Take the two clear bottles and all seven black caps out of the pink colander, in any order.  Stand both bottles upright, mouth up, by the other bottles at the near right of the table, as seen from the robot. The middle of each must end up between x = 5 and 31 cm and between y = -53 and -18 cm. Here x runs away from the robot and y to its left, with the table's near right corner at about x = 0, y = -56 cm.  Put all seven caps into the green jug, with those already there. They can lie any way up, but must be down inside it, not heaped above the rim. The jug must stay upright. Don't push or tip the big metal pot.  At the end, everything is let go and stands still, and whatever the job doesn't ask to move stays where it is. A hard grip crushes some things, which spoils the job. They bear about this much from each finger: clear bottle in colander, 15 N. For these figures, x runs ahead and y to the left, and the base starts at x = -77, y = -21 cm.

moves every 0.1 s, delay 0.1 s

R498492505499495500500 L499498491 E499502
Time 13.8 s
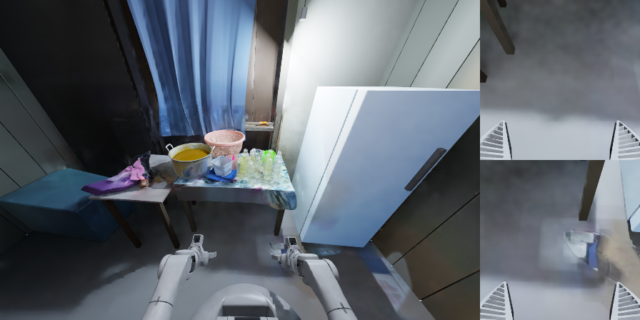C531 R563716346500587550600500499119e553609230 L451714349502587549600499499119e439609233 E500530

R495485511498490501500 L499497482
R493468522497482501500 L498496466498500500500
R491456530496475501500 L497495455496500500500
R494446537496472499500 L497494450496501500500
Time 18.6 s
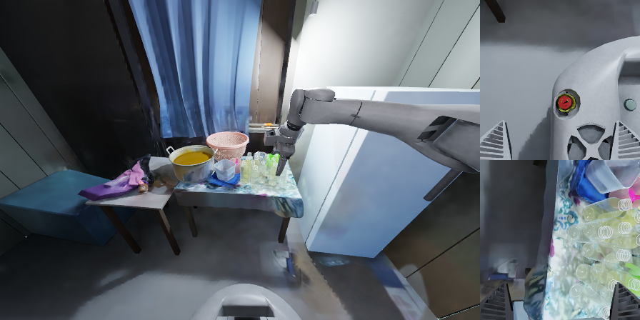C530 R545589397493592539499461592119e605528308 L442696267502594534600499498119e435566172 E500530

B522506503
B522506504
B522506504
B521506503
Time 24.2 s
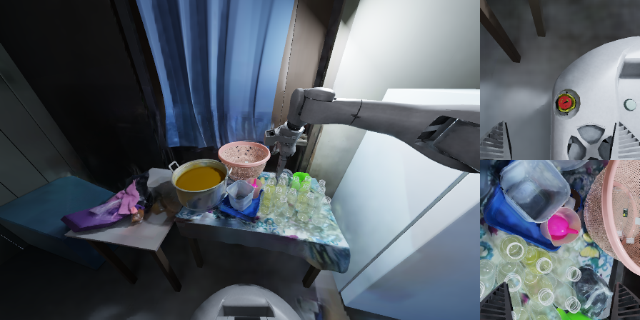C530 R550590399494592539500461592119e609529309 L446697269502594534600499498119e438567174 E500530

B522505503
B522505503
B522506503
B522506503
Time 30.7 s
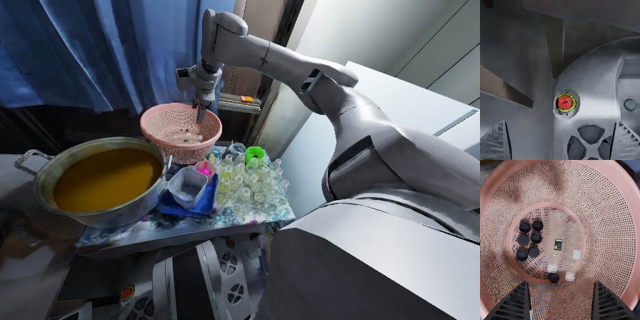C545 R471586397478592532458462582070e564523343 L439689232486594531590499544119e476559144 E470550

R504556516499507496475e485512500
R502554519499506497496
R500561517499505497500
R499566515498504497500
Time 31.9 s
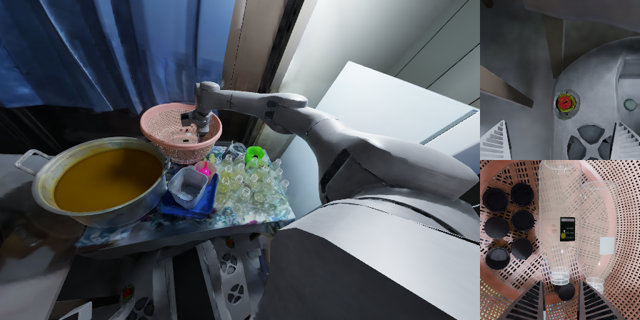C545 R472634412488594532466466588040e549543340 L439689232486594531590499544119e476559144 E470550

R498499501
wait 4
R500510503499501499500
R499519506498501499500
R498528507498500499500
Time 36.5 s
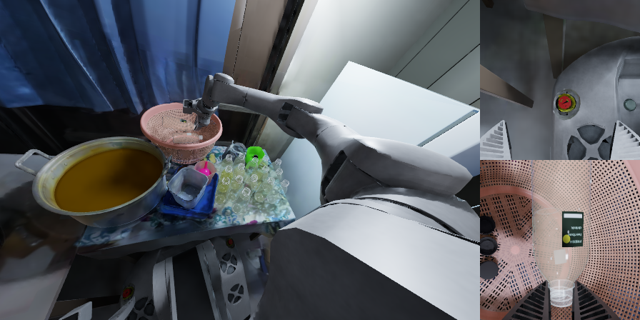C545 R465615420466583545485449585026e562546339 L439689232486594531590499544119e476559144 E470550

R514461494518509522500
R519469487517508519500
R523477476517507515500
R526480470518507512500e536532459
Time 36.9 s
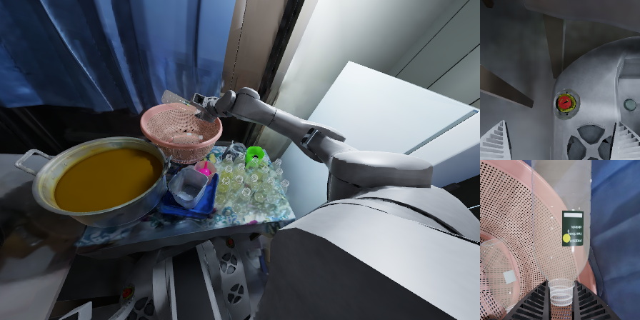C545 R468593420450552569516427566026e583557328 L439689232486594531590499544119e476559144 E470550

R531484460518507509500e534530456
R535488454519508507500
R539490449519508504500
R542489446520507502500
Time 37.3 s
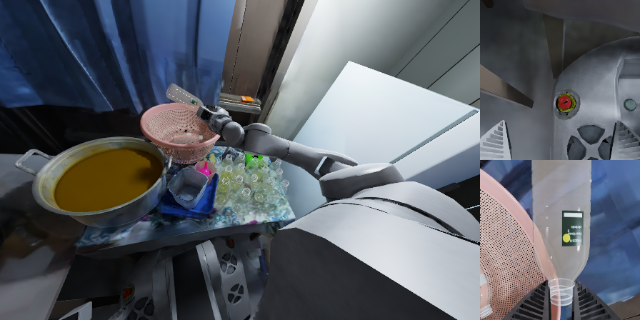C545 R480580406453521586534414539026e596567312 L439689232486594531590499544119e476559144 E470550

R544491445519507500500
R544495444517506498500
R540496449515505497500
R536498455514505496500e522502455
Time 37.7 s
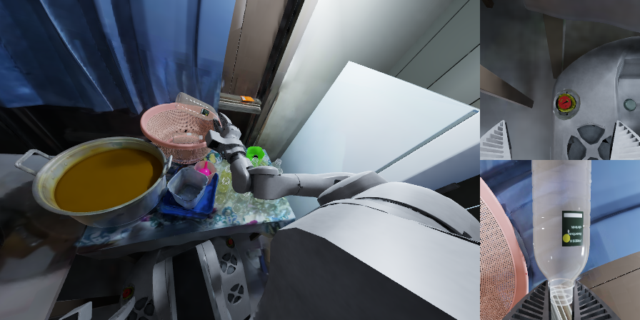C545 R497573385462495592537408510026e608570295 L439689232486594531590499544119e476559144 E470550

R534498458513504495500e520501455
R535507456510504494500
R534504458511504493500
R534505459510504493500
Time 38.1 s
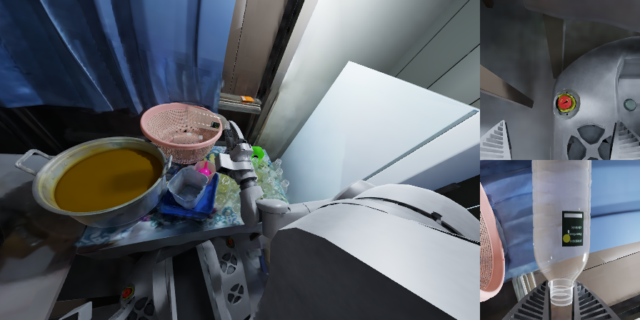C545 R511569368466478591531406488026e616569278 L439689232486594531590499544119e476559144 E470550

R534507459509503492500
R532510458508503491500
R532511456508503489500
R533510457508503488500
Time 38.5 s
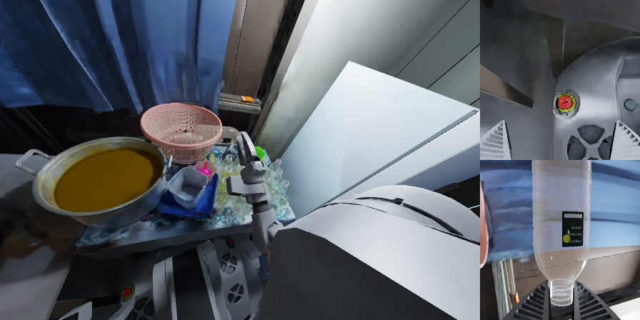C545 R524568353467466588519406471026e622563258 L439689232486594531590499544119e476559144 E470550

R534513455507502486500
R535514453507502483500e499460424
R538519448505503477500
R542524446504504473500
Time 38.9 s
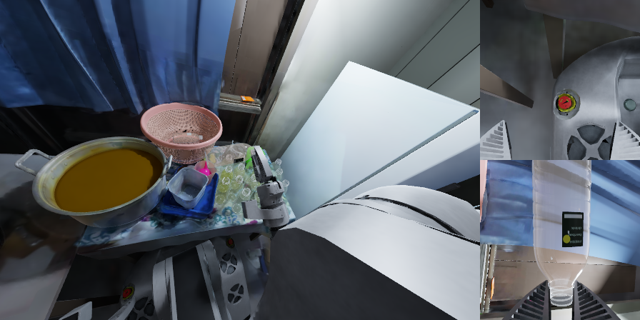C545 R536568335462460583498410456026e624551233 L439689232486594531590499544119e476559144 E470550

R539522449504504469500e483443438
R539529452501505466500
R533526462502504464500
R527525469501503464500
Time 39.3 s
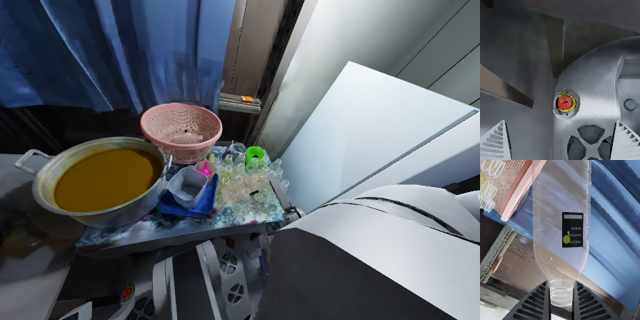C545 R550576316451474583458423451026e619530212 L439689232486594531590499544119e476559144 E470550

R523525478502503464500e482467475
R520526484503502464500e470476465
R520533496506502466500
R518534506510501467500
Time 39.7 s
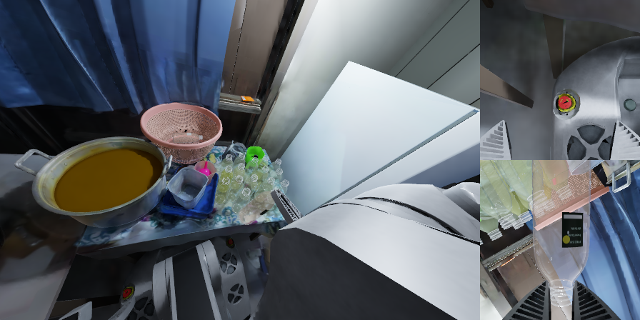C545 R557586309444496583426457448026e613521204 L439689232486594531590499544119e476559144 E470550

R512534520514499473500e469546479
R508535529515498479500e473564490
R502529526511499488500
R501521520506500496500
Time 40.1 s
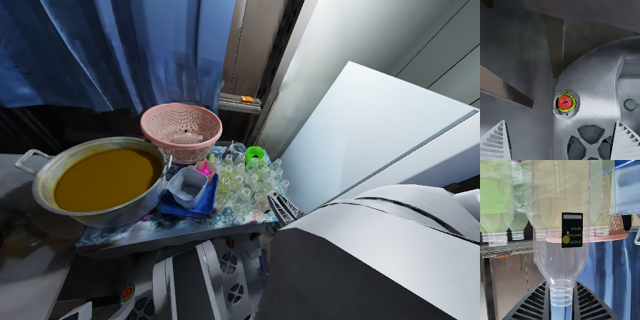C545 R560599315442501581419495442026e604535198 L439689232486594531590499544119e476559144 E470550

R500511511
R499504504
R499502499
R499502499
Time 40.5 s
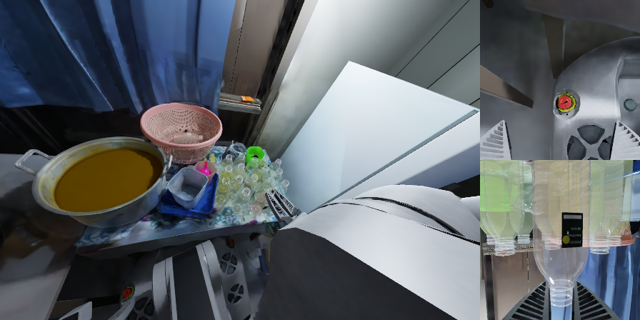C545 R560603320442499582418499442026e602544199 L439689232486594531590499544119e476559144 E470550

R499502499
R499502499
hold
hold
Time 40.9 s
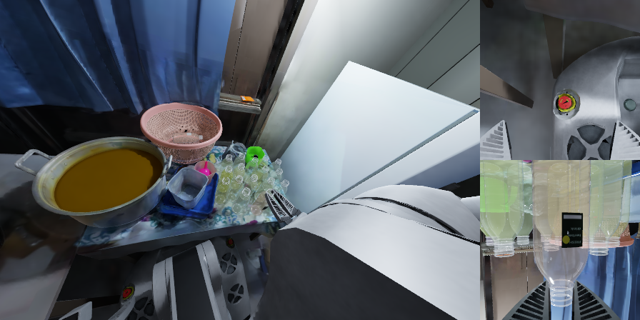C545 R560603319442499581419499442026e602544200 L439689232486594531590499544119e476559144 E470550

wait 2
R499505506
R498509512
R497514515
R498518516
R499515512500500499500
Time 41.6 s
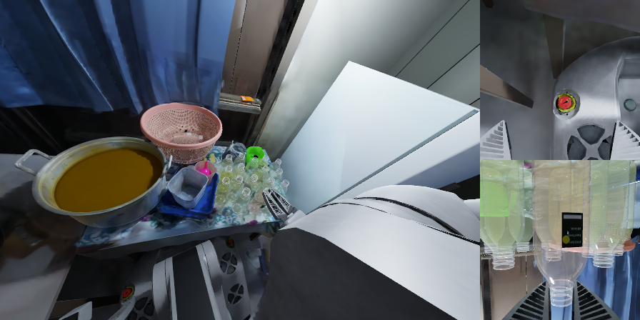C545 R559608323441500581419500441026e602549202 L439689232486594531590499544119e476559144 E470550

R498510506
R500508503e494508500
R501508502
R501505501500501501514
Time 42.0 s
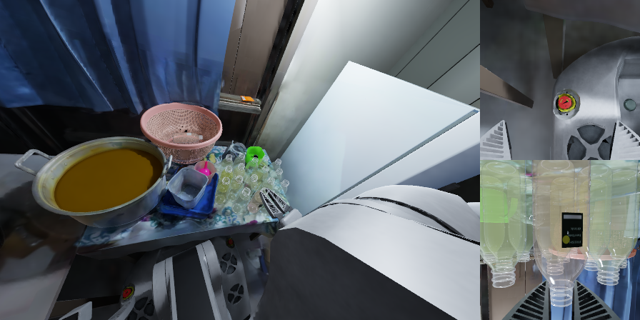C545 R558612326441501580420500441026e601554203 L439689232486594531590499544119e476559144 E470550

R501501501500501501514
R501499500500501501509
hold
hold
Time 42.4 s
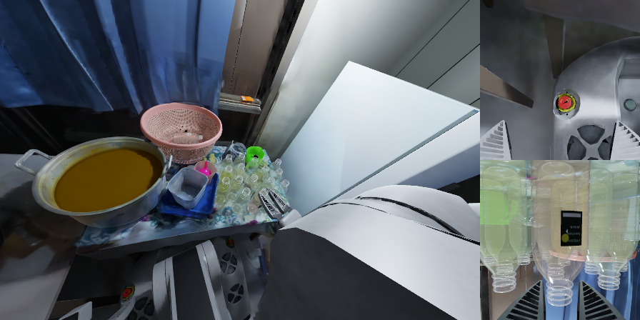C545 R558613326441501581420500441039e600555204 L439689232486594531590499544119e476559144 E470550

hold
hold
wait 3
R503491497
R505482493
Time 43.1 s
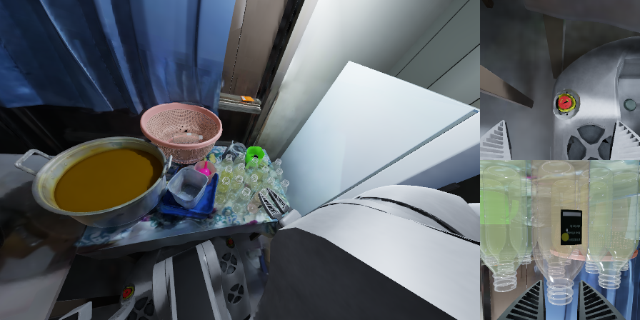C545 R559613326441500581419500441040e600553203 L439689232486594531590499544119e476559144 E470550

R500468499496501501506
R494457507493501503506
R478459521486502508500
R465465533482503512500
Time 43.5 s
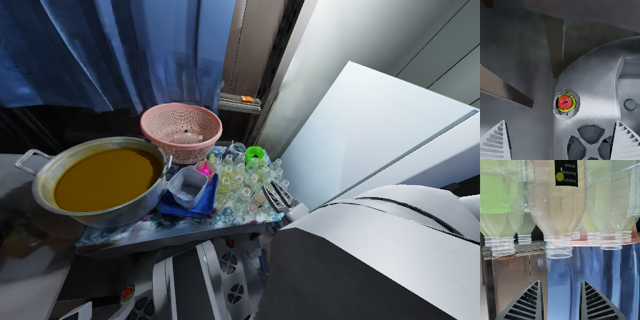C545 R558598329443503582418492444045e605541201 L439689232486594531590499544119e476559144 E470550

R454474539480503515500
R451482541479503516500
R447487543479502517500
R444489543479502518500
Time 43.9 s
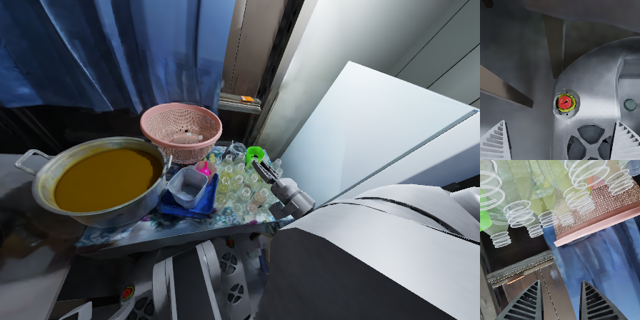C545 R543589347448515584419459458045e614533207 L439689232486594531590499544119e476559144 E470550

R443488544479502518500
R442486544480501518500
R444485541481499517500
R448482542483499517500
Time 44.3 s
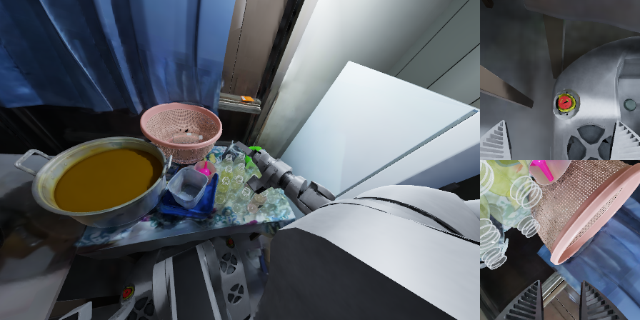C545 R524588365448529580433428483045e622550229 L439689232486594531590499544119e476559144 E470550

R453482541483499516500
R456481541482499516500
R459478541482498516500
R461478540481497517500
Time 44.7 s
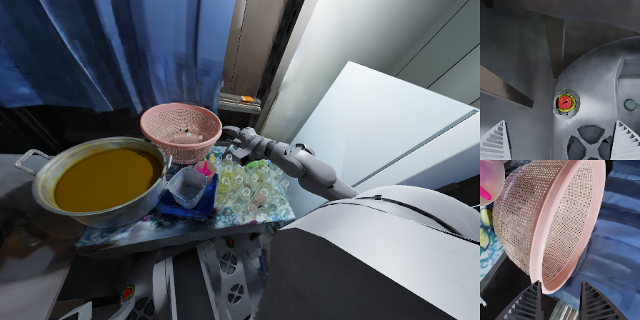C545 R505586379439539569453412508045e621565261 L439689232486594531590499544119e476559144 E470550

R464479539481497517500
R466479537481498516500
R469481533481499515500
R473481532482500513500
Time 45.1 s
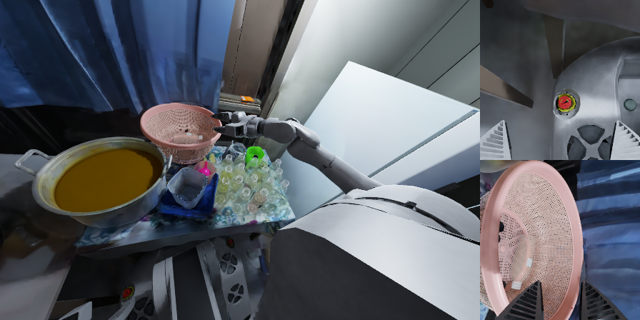C545 R490583390426543552475411538045e614566287 L439689232486594531590499544119e476559144 E470550

R477485529482502511500e475501542
R479487526481504509500e472505538
R480493521480507506500
R483498518479509502500
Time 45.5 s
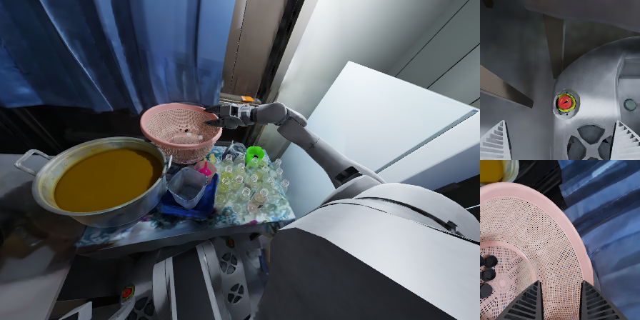C545 R480585397422547540488425565045e605566303 L439689232486594531590499544119e476559144 E470550

R486505513479511497500
R488509510480512494500
R490511507482512492500
R491513504483512490500
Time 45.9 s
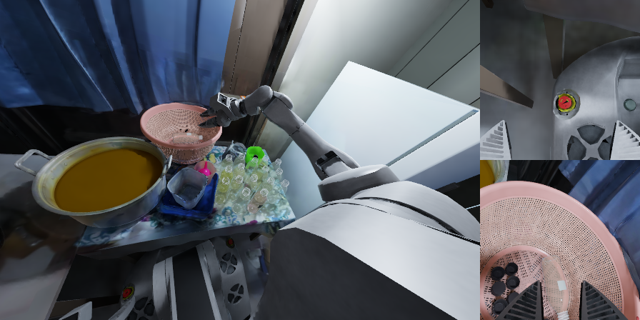C545 R475594399432565533496451587045e591565317 L439689232486594531590499544119e476559144 E470550

R494517504484513487500
R495518504485513485500
R495518503486513485500
R494518503487512485500
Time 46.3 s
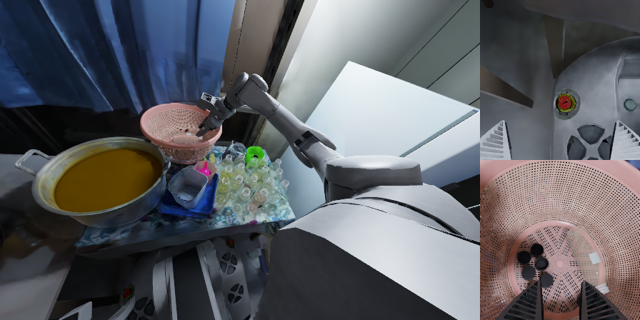C545 R474609396454586523504476597045e572560330 L439689232486594531590499544119e476559144 E470550

R494517502489510487500
R494513503492508489500
R496519501492508489500e461473512
R496525500492508488500e457472509
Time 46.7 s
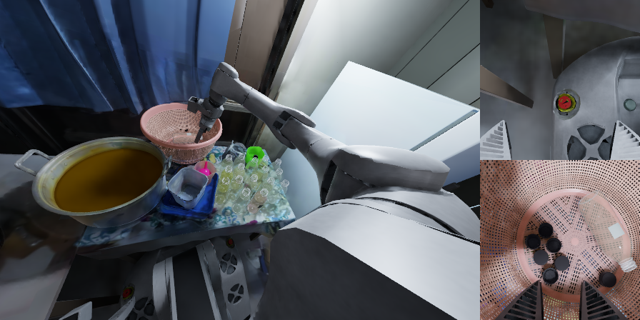C545 R474621393475596511514493599045e553552337 L439689232486594531590499544119e476559144 E470550

R496523506495508489500
R494528501494507490500
R493528497495504494500
R493521500498501497500
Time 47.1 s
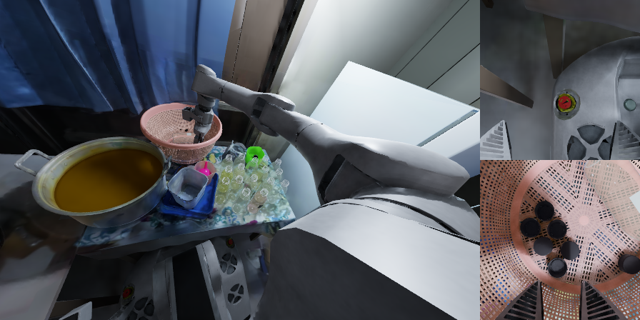C545 R474634392491600502524500597045e536546337 L439689232486594531590499544119e476559144 E470550

R497513501
R499505501
Re501496502
R501500502
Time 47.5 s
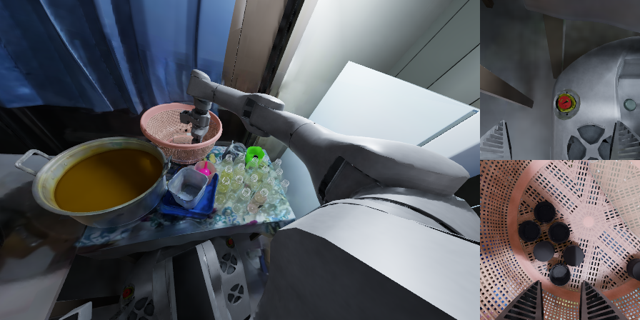C545 R473639392493600500524501597045e530547335 L439689232486594531590499544119e476559144 E470550

R499496505
R500498503
hold
hold
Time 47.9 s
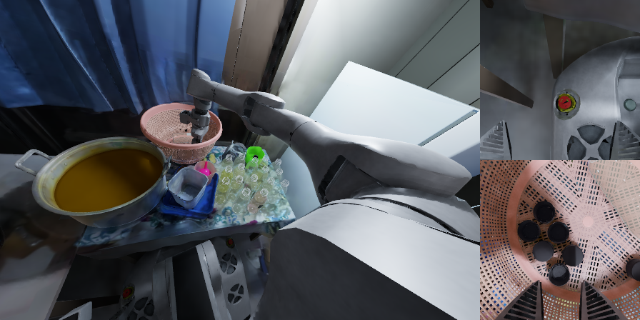C545 R473638392493600501524501597045e530546335 L439689232486594531590499544119e476559144 E470550

hold
hold
hold
hold
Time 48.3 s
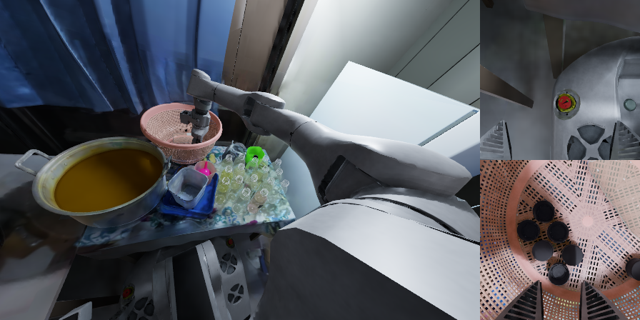C545 R473638392493600501524501597045e530546335 L439689232486594531590499544119e476559144 E470550

hold
R499509500500503501500
R498519500501506502500
R498530497500506502500
R498535494499504501500
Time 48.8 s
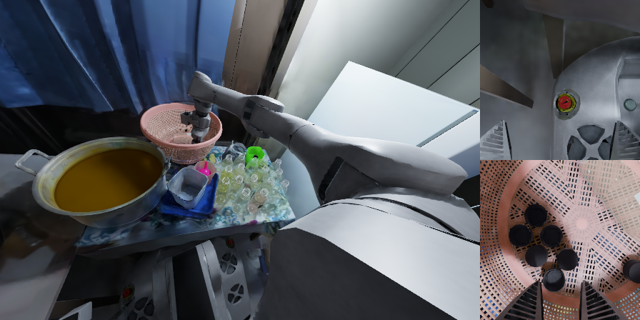C545 R472642394491600504529499596045e530549334 L439689232486594531590499544119e476559144 E470550

R498528495
R497520495
R498510497499500500495
R498504498499500500495
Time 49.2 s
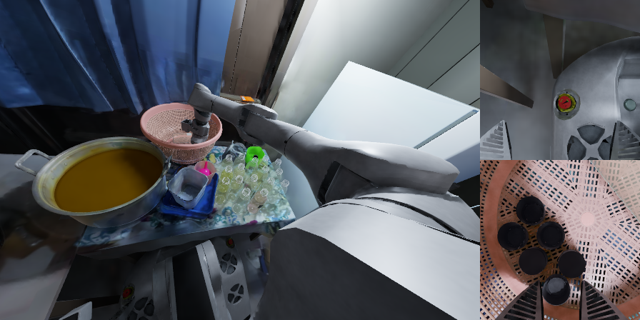C545 R472652393491600503531500595044e527553331 L439689232486594531590499544119e476559144 E470550

R499501499500500500492
R499500499500499500495
hold
hold
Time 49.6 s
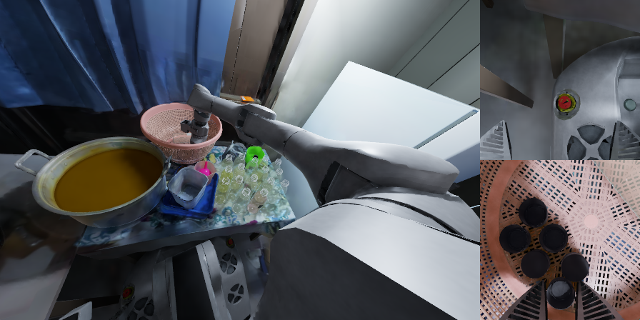C545 R471652393490599502531501595035e526553330 L439689232486594531590499544119e476559144 E470550

hold
hold
R500500500500500500495
R500500500500500500495
R500500500500500500492
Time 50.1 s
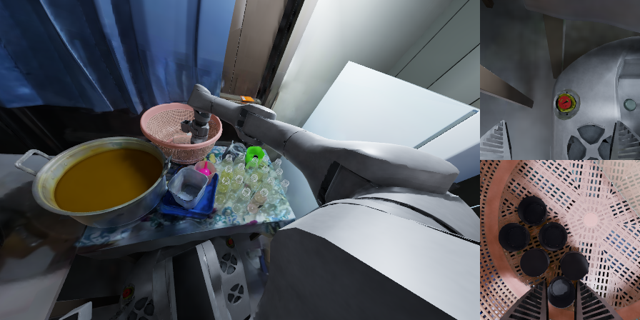C545 R472652393491600502531501595032e526553330 L439689232486594531590499544119e476559144 E470550

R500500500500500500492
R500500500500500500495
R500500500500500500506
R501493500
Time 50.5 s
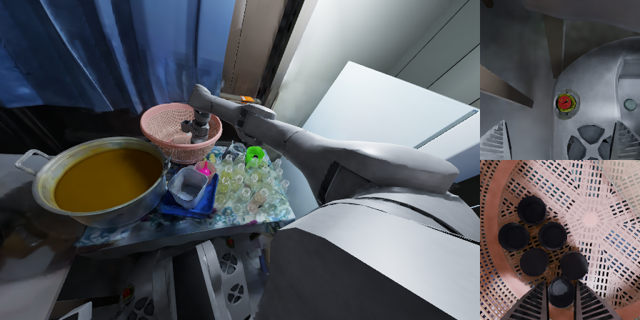C545 R472652393491600502531501595031e526553330 L439689232486594531590499544119e476559144 E470550

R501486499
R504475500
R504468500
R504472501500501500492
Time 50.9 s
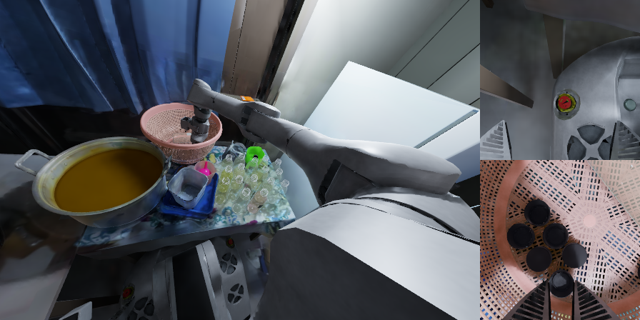C545 R472646392491600503530500595026e529551333 L439689232486594531590499544119e476559144 E470550

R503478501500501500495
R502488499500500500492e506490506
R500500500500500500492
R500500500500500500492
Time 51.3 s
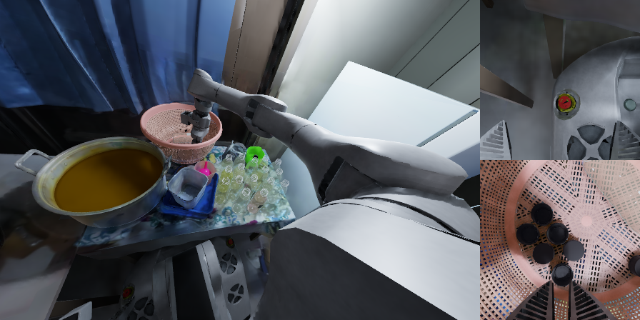C545 R473639392491600502531501595015e532548335 L439689232486594531590499544119e476559144 E470550

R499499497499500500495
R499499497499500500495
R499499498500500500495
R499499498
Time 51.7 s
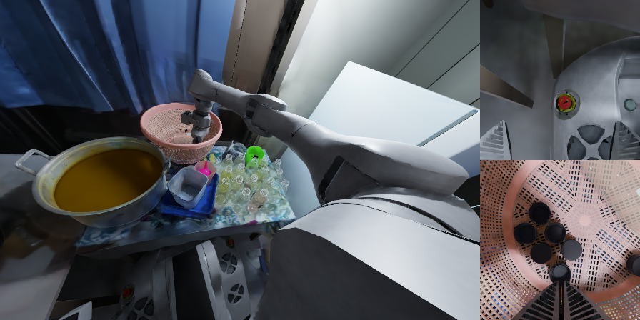C545 R473639392491600502530500595001e532547335 L439689232486594531590499544119e476559144 E470550

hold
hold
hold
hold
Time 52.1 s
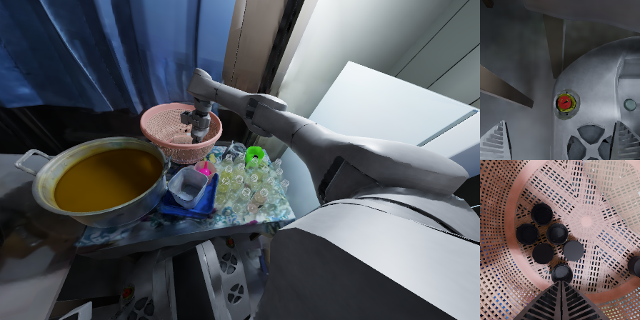C545 R473639392491600503530500595000e532547335 L439689232486594531590499544119e476559144 E470550

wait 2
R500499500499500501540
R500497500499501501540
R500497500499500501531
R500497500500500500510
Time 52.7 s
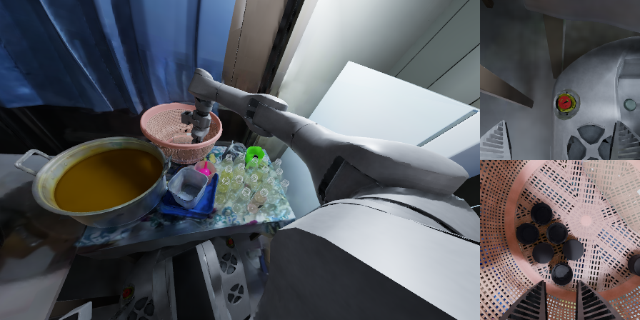C545 R473639392491600502531501595038e532547336 L439689232486594531590499544119e476559144 E470550

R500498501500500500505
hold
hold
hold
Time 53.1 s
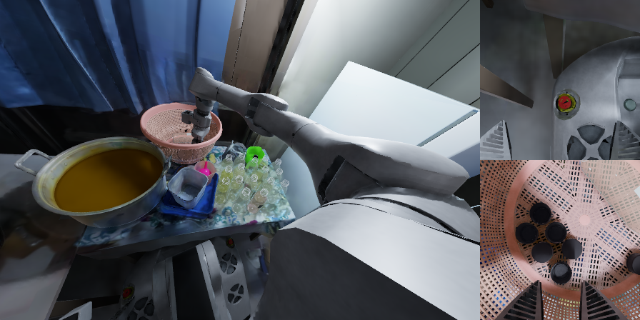C545 R473638392490600502531501595045e532547336 L439689232486594531590499544119e476559144 E470550

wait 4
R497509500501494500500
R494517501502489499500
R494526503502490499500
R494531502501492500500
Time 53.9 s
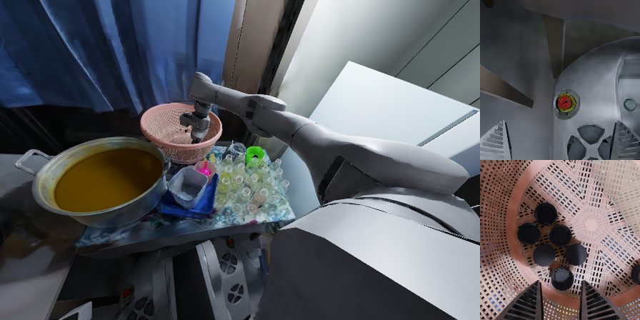C545 R471643392491600502522500598045e532548335 L439689232486594531590499544119e476559144 E470550

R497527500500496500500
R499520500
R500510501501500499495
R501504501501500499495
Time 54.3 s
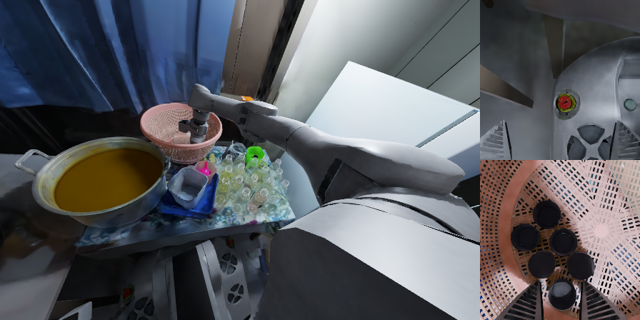C545 R470651392490599501517500599044e528551332 L439689232486594531590499544119e476559144 E470550

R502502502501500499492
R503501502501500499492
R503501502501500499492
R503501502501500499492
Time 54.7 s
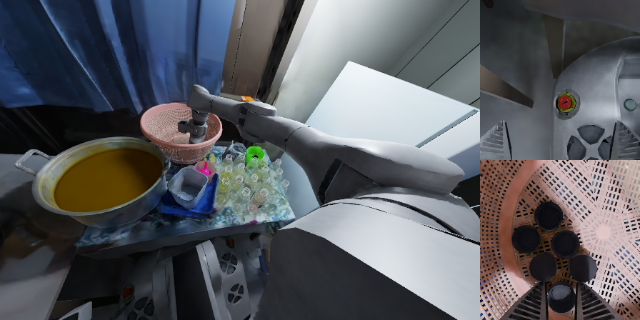C545 R469652392490600502517500599033e527552332 L439689232486594531590499544119e476559144 E470550

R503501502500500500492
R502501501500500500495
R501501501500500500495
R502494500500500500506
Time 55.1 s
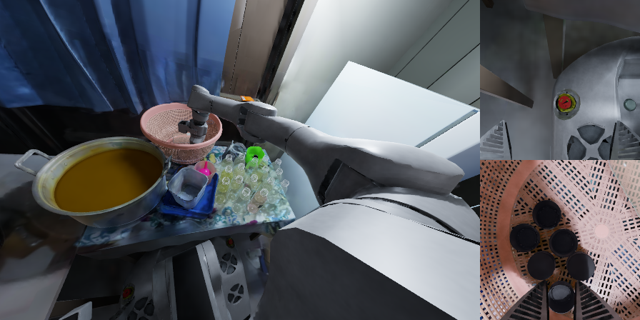C545 R470652392490600502517500599031e528551332 L439689232486594531590499544119e476559144 E470550

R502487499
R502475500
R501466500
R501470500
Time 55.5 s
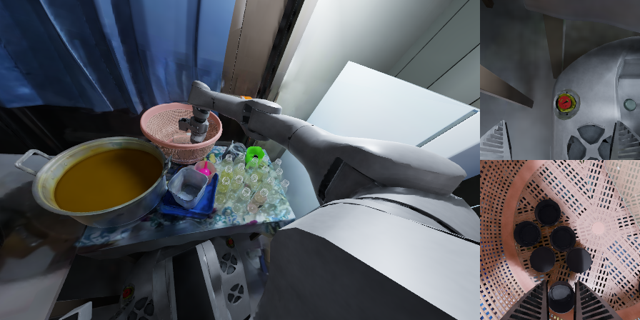C545 R471646392491600503517499599031e531550334 L439689232486594531590499544119e476559144 E470550

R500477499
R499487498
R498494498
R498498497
